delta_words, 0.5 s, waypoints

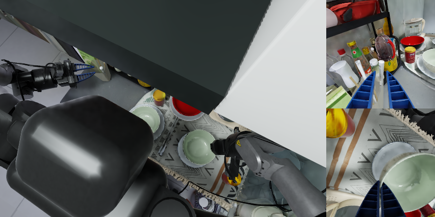R 225 834 80, -16 99 1, -99 -16 0, 2. L -312 761 410, 95 15 28, 25 20 -95, 21. Camera 963, 0 96 30, 100 0 0

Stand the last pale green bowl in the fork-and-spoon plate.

R left 4 down 12 away 1 ccw 1 tipleft 1 close 2 L right 0 tipaway 0 open 1
